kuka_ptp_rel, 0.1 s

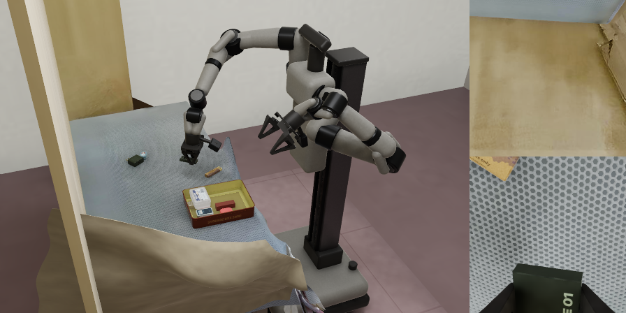R joints -81 32 -92 -87 -12 -8 -63, 439 -88 104, 2 -8 -100, 53 85 -6, 33. L joints 52 71 126 -141 5 -66 -67, 279 261 358, 79 0 -62, -3 100 -4, 89. Camera 829 1504 1233, -28 -78 -56, -94 33 0

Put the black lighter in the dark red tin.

R: PTP_REL {A1 -0.18, A2 -0.59, A3 -0.14, A4 -1.13, A5 -0.09, A6 -1.01, A7 0.10}
R: GRIP(0.0)
L: GRIP(89.3)
